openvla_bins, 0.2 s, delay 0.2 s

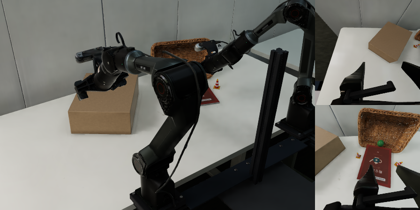R 182 -140 1462, -36 19 91, 88 -25 40, 63. L -188 -45 1098, -39 33 86, 81 -31 49, 101. Camera 805, 0 -85 -53

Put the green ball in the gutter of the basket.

done
